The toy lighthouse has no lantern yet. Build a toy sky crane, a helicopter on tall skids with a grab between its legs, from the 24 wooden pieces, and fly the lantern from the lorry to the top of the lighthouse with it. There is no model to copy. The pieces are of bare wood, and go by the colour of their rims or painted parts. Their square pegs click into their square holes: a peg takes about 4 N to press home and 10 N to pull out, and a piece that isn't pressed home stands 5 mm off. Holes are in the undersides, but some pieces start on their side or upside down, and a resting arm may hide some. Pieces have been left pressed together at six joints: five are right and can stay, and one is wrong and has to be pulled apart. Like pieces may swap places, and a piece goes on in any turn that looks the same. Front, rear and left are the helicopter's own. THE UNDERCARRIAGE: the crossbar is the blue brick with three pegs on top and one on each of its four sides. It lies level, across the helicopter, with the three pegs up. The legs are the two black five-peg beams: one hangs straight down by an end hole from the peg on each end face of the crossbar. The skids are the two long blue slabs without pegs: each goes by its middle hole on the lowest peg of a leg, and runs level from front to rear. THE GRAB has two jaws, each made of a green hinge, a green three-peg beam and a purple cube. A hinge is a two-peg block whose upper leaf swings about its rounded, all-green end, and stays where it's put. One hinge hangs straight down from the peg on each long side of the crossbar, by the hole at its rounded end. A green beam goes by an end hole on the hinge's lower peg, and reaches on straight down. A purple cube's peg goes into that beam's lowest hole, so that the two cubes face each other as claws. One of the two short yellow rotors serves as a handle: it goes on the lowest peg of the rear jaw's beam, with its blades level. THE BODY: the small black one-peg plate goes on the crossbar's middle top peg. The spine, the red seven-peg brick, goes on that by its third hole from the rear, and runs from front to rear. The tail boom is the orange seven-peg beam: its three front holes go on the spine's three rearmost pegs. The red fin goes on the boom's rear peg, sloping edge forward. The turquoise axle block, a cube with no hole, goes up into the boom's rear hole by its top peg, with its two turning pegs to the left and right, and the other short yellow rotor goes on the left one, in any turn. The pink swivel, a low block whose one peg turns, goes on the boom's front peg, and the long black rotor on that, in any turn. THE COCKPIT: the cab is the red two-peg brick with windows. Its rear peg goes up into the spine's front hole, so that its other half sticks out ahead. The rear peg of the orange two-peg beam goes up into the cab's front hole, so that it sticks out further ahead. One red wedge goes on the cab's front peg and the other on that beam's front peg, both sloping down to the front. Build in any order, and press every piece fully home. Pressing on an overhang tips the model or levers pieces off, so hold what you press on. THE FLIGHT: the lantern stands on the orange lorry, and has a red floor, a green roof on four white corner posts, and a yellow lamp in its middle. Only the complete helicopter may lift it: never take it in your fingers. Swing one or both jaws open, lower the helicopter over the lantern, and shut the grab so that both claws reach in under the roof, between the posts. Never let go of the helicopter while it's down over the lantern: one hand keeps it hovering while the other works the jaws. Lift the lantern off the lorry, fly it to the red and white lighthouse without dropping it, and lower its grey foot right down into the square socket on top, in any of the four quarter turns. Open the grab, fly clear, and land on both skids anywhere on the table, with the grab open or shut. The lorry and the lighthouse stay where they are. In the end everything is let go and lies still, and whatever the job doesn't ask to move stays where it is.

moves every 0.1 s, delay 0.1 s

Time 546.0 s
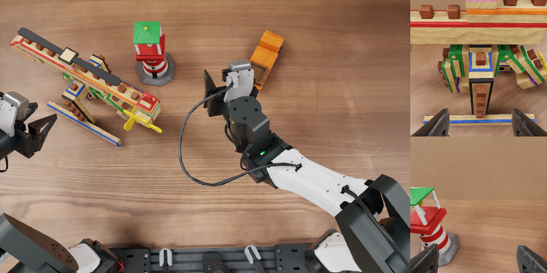C571 R508672347473522594596513525061 L418673321543549576587502450049

done
